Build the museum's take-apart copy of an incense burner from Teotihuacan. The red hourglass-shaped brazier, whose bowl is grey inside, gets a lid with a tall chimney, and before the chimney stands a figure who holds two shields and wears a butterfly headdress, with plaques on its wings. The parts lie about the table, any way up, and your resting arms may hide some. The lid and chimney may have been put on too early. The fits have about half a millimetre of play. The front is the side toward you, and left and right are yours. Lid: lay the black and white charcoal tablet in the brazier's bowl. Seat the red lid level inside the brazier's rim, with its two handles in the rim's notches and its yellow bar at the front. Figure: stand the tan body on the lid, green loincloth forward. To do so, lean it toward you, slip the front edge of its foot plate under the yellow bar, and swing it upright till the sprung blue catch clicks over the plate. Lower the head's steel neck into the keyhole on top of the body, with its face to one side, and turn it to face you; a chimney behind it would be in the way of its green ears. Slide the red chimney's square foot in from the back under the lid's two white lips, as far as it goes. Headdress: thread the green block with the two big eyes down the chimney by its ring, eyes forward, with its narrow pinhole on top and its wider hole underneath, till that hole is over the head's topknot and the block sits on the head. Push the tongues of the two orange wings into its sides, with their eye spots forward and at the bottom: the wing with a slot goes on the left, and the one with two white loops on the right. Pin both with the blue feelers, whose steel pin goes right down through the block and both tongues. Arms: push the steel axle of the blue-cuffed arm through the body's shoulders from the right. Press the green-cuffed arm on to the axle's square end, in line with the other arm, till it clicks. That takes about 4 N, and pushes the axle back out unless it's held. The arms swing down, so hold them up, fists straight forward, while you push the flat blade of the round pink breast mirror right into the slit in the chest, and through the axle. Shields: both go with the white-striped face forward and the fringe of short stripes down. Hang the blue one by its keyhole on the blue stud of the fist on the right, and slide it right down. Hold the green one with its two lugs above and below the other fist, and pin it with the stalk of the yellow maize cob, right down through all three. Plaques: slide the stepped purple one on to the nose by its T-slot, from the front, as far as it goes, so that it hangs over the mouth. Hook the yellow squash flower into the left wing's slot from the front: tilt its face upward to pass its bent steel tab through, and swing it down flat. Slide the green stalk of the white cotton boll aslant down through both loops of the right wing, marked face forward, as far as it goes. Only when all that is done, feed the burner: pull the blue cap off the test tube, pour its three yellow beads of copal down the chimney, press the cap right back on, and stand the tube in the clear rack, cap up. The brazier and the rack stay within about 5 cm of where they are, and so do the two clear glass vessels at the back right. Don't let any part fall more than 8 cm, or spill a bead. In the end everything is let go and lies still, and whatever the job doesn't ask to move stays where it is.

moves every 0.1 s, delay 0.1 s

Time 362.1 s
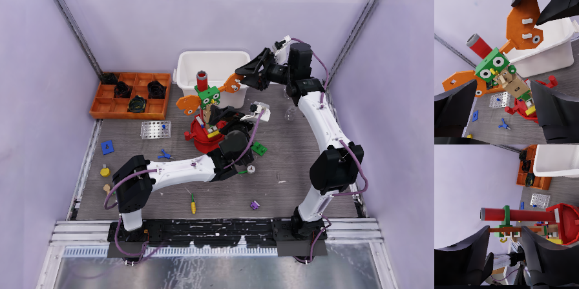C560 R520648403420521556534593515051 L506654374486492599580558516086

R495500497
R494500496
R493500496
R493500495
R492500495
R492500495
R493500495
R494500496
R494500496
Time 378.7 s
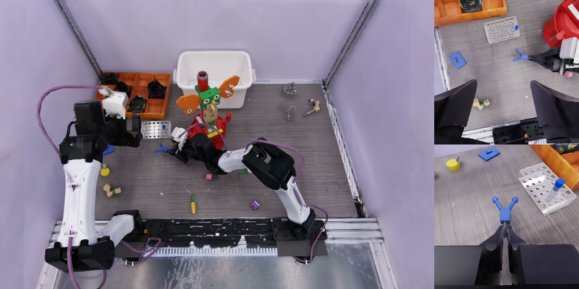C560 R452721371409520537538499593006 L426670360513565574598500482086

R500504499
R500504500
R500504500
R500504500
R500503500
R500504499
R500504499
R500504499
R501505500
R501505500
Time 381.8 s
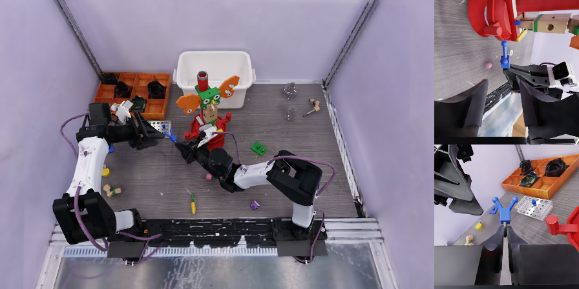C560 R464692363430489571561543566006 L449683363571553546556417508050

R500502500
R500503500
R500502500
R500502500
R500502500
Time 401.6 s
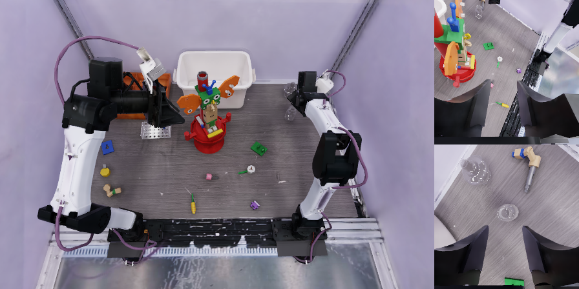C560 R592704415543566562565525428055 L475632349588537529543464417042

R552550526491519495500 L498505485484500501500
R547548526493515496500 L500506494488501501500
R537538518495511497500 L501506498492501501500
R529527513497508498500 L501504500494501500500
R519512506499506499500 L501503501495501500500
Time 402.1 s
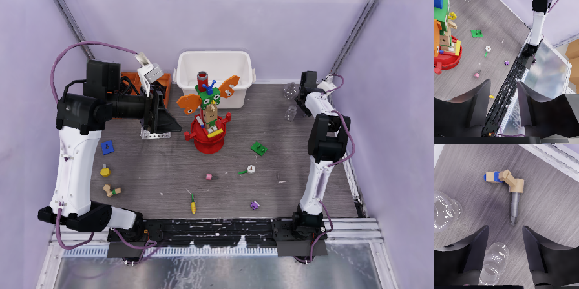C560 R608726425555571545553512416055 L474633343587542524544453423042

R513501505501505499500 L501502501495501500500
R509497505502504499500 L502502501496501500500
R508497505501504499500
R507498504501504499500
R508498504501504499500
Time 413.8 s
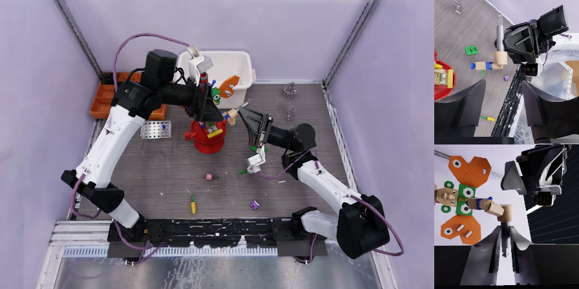C560 R516642360404479520507415448014 L502639356589541519538453420058

hold
R500502502
R500502503
R500502503
R500503503
R500502503
R500502502
R500502502
R500502502
R500502502
R500502502 L509502502501500501490
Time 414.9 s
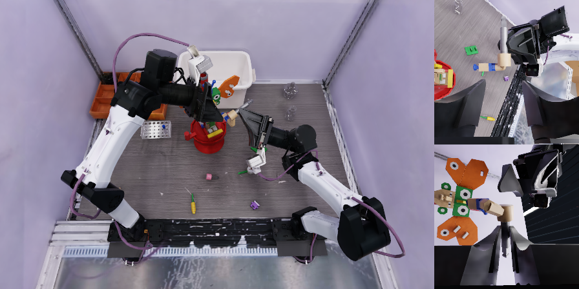C560 R516642359404479520508416447014 L502638356589541519538453420058

R500502502 L517505503502499502490
R500502502 L517506505503499503492
R500502502 L520511509502498503500
R500501502 L519514515501497503500
L519515517501496503500
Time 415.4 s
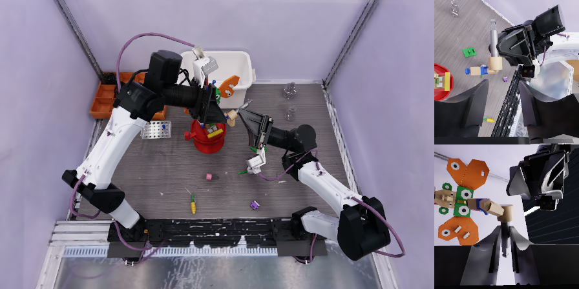C560 R516642359404480520507415447014 L505638354589541518537455419048

L518514516501497502500
L516512515501497501500
L515510514501497501500
L516512514
L517515514
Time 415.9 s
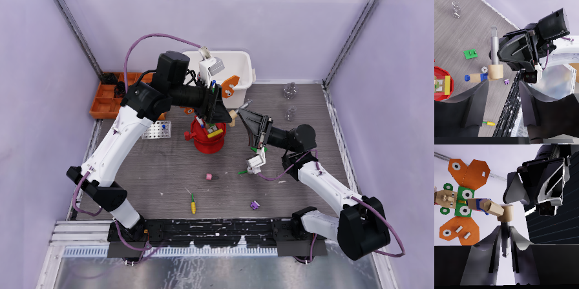C560 R516642359404480520507415448014 L509639355589542519538456419048

L515514514
L512512513
L510510512
L509510511
L509510511
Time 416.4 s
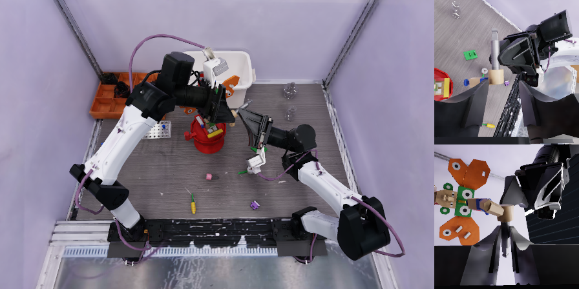C560 R516642359404480520507415448014 L511640356589542519539456419048

L509510511
L507510509
L504507506
L501502502
hold
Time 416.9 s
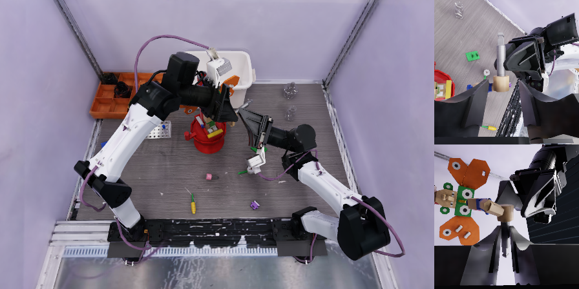C560 R516642359404480520507415448014 L513642359588543521540457419048

L500502499
L499502499
L499503499
L499503499
L499502498
hold
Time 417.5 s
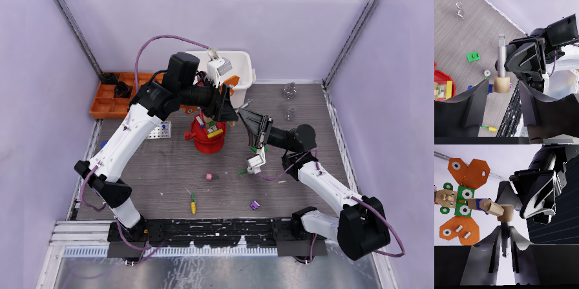C560 R516642359404480520507415448014 L513643359588543521541457420048

hold
hold
hold
L499500499500500500461
L499500499500500500461
L499499499500500500473
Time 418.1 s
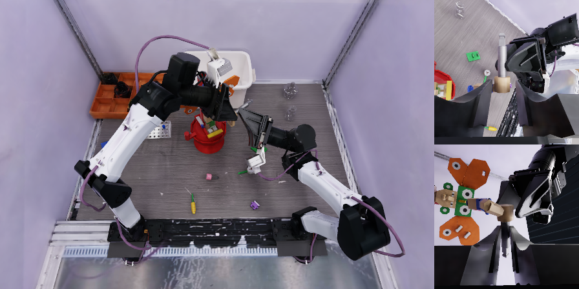C560 R516642359404480520507415448014 L513643359587543522541457420024

L500498497500501499486
L500498497500501499486
L500498497500501499485
L500498498
L500498498
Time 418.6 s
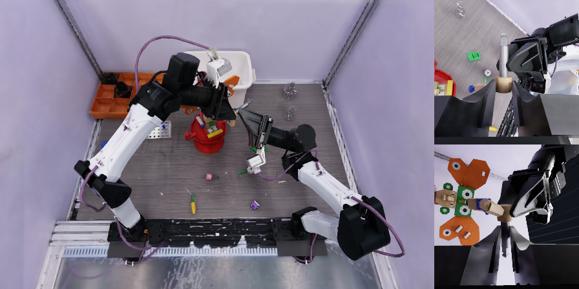C560 R516642359404480520507415448014 L513643359588543522541457420025

R500500500500500500514 L500498498
R500500500500500500512 L500498498
R500500500500500500512 L500498498
L500497499
L500496499
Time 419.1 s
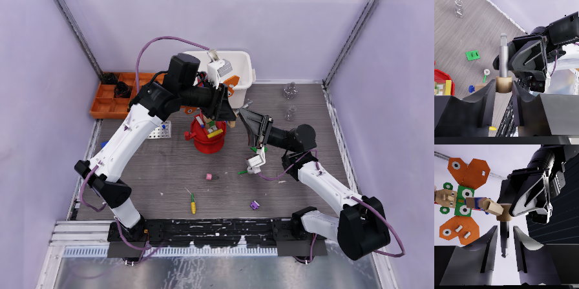C560 R516642360404480520507415448026 L513644358588543520540456420025

L499496500
L499496500
L499496500
R507502498 L499497500
R513503497 L500497500
R524506494 L500498501
R532510490
R529512487
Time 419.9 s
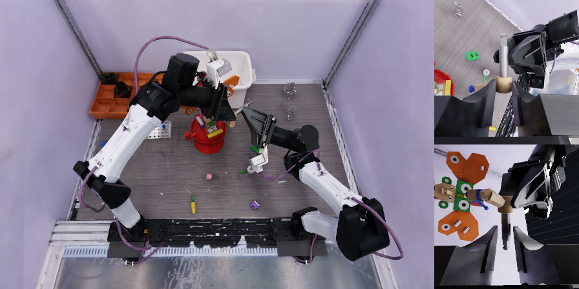C560 R522642360405478523506415447026 L513643358588543520540456420025

R522511485500496498500
R511508486499495498500
R505508489499495498500
R501508492498496499500
R500510494498497499500
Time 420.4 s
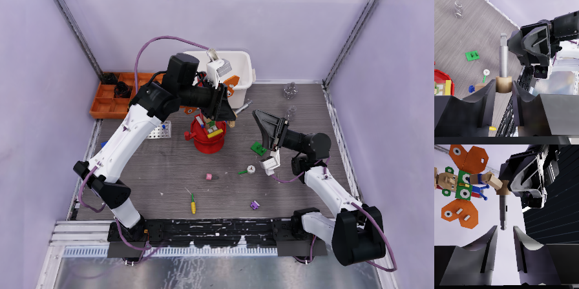C560 R528642357405478521508417445026 L513643358588543520540456420025

R500511497497498499500
R500512498496498498500
R500510499497499498500
R501506500
R501504500
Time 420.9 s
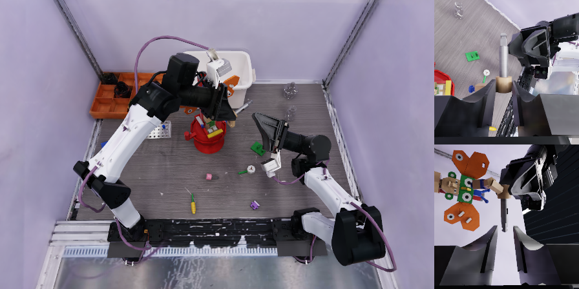C560 R528644356404479519508416446026 L513643358588543521540456419025

R500502500
R500501500
hold
hold
hold
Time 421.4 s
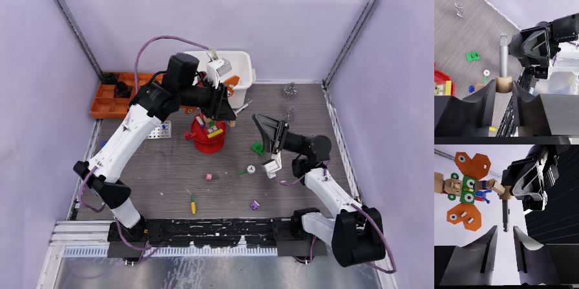C560 R528645356404480519507415448026 L513643358588542521540456419025

hold
hold
hold
L492502501492491501490
L483504501483482501490
L468505496474471500490
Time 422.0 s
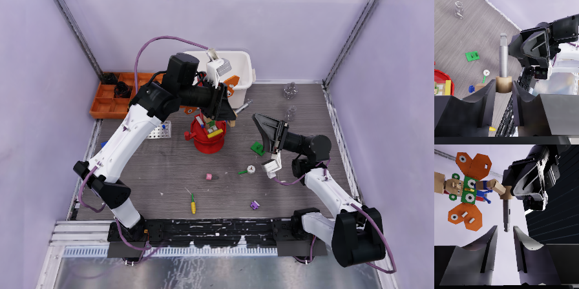C560 R528645356404480519507415448026 L513643359587543523544453423025

L455506489468464499490
L444505482465458497490
L440504481465455496490
L440510482465453494490
L442517484465453493490
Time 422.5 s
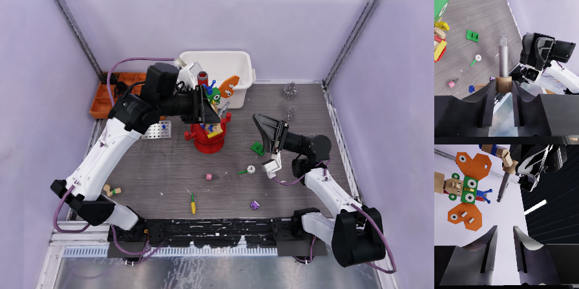C560 R528645356404480519507415448026 L496642353575550543565430469025

L444527489465452492490
L446532492466452491490
R499492509491503510525 L447539499468452490490
R497486518482506519525 L448545503469452490490
R485480518471504529518 L449549509470451489490
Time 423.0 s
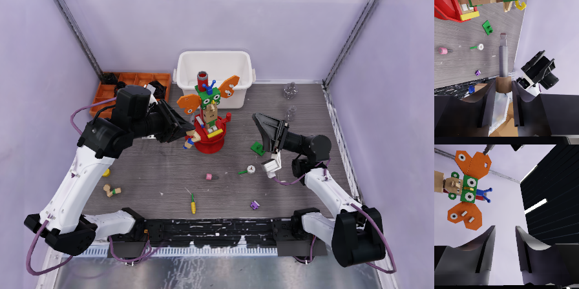C560 R528644358405476522510414451050 L476650350554560559555422530025

R474479514463500536500 L450550512472451489490
R466480506458496540500 L456546526479455488490
R465480502456494542500 L461541538485459487490
R466485500453493541500 L470534557492467489490
R468487499452492540500 L479527571498474490490
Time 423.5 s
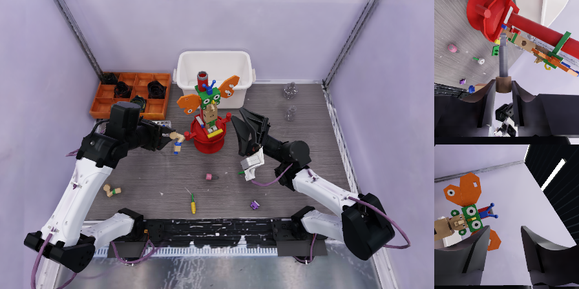C560 R512643357415457530542410492051 L462664357532570564520429568025

R469493507451493539500 L484526575500481493490
R468497515450495539500 L485531571499485496490
R467510527449499538500 L485530551497489498490
R465519532449501538500 L486526535497492499490
R465526532450504540500 L490518518497495500490
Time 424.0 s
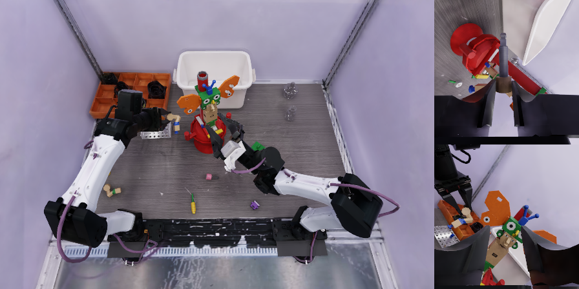C560 R494654361430457557571446546051 L455675382522570568499431572025

R464530529451506543500 L494513508498497500490
R462534521454509546500 L496512503497498501490
R461538515456511547500 L496512501497499501490
R460540505463511544500 L496513500496499501490
R460540499469511539500 L496513500496499501490
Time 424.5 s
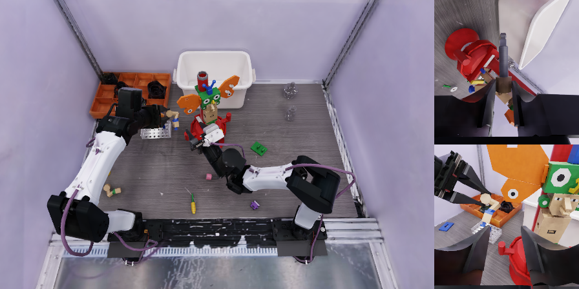C560 R478677369454477585587507549051 L455675384521569569497430571025

R465529495479508530500 L497513500496499501490
R470517493487505523500 L497511500497499501490
R482500496494502517500 L498506499
R489489498498501514500 L498502499
R492484499500499511500
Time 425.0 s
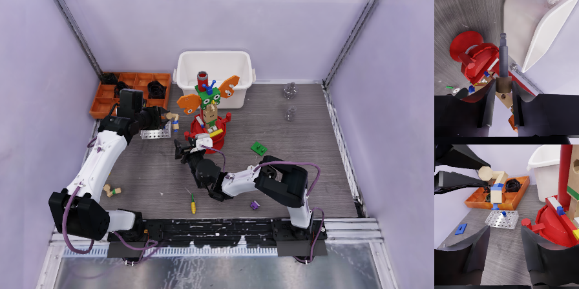C560 R469691367465486593588531537051 L454678384520572567497432574025

R491482498501498510500
R490482497502497509500
R490482497502497509500
R490484497502498507500
R492490497501498505500
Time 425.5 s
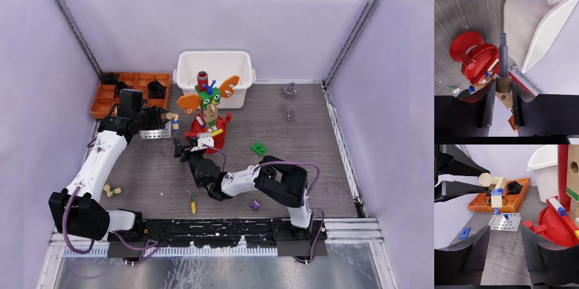C560 R468688367467483593585537537051 L454678384520572567497432574025

R495497498
R498503499
R499504500
R499504500
R500502500
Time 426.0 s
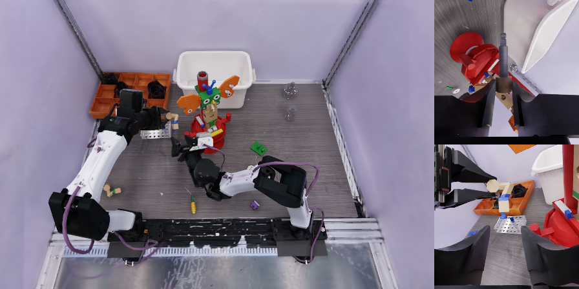C560 R467687366467482593584539538051 L454678384520572567497432574025

hold
hold
hold
hold
hold
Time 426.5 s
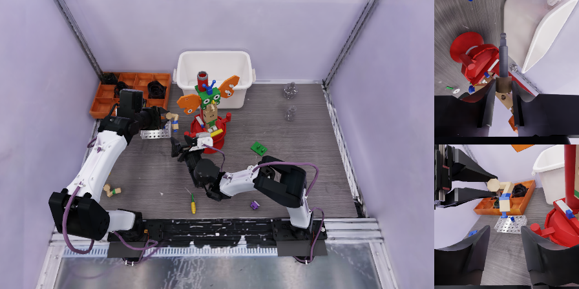C560 R467687366466482592584539538051 L454678384520572567497432574025

R497498509502500498484
R494496515503500498484
R494495517503500498488
R494494519502501497500
R496494519502501497500
